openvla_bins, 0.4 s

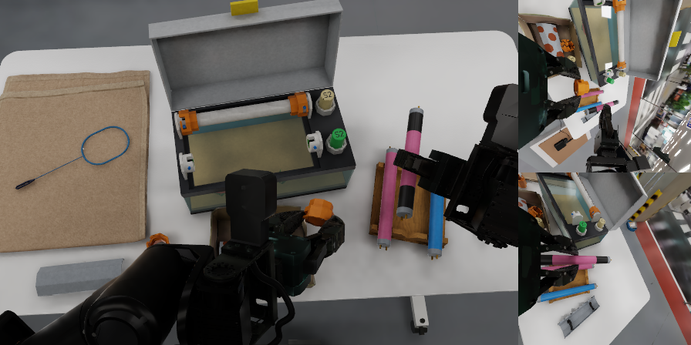R 251 -17 729, -8 -19 98, 94 33 14, 24. L 86 68 650, 48 -28 83, 88 10 -47, 41. Camera 824, -1 -41 -91

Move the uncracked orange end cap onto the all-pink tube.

145 147 148 123 148 113 49 128 128 128 128 128 128 98
